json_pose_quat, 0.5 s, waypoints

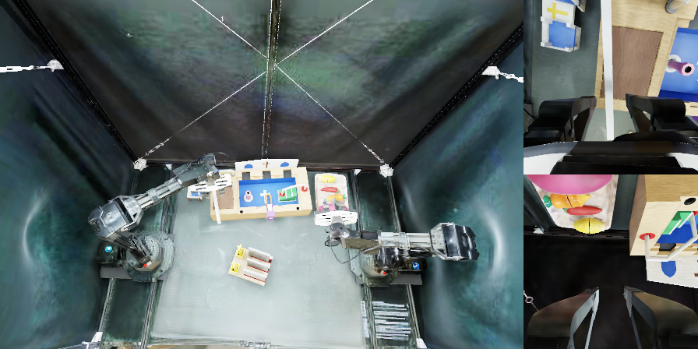R 190 -253 209, 80 4 -60, -6 100 -2, 24. L 216 198 167, 0 0 -100, 21 -98 1, 35. Camera -198 29 1249, 43 -2 -90, 2 -100 3
{"right": {"position": [0.190, -0.253, 0.209], "rotation": [0.446, -0.031, 0.895, 0.006], "gripper": 0.024}, "left": {"position": [0.216, 0.198, 0.167], "rotation": [0.003, 0.994, 0.105, 0.001], "gripper": 0.035}}

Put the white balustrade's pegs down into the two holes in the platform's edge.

{"left": {"position": [0.220, 0.202, 0.154], "rotation": [-0.002, 0.993, 0.120, -0.003]}}
